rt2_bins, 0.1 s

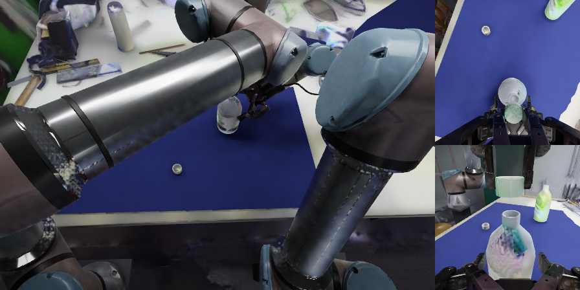R 526 -79 105, -30 83 -47, 94 34 0, 87. L 521 -79 229, 0 0 -100, 94 34 0, 30. Camera 69 -2 745, 45 -3 -89, -3 -100 2

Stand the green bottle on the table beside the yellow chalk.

0 128 129 128 128 128 128 1 128 128 128 128 128 128 203
